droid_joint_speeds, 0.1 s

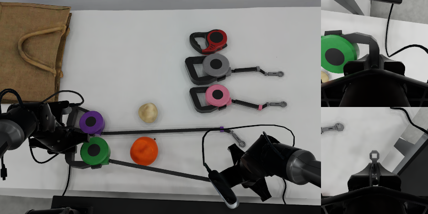R joints 44 94 -36 3 40 -75, 137 -134 89, -3 -2 -100, -85 -52 4, 8. L joints 5 84 -35 3 49 -3, 189 327 123, -4 1 -100, -13 99 1, 19. Camera 10 15 864, 38 9 -92, 5 -100 -7

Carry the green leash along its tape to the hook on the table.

[-0.20, -0.09, 0.11, 0.00, -0.04, 0.02, 1.00, -0.55, 0.00, 0.00, -0.01, 0.02, -0.61, 1.00]
